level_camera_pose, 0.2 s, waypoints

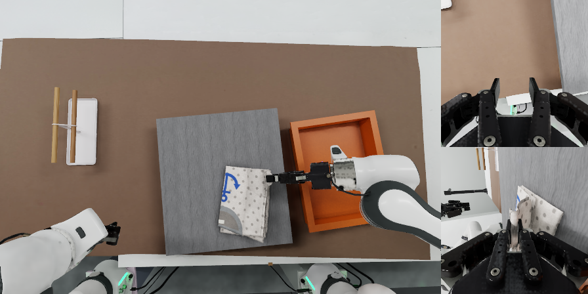R 158 718 -32, -91 40 -7, 40 92 3, 12. L -295 645 -151, 0 100 0, 99 0 -17, 44. Camera 884, 1 100 9, 100 -1 0
R539679242409540493540592503012 L426661212500600500599500483044

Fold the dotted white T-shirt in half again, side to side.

R539679242409541493541591503000 L426661212500600500599500484044
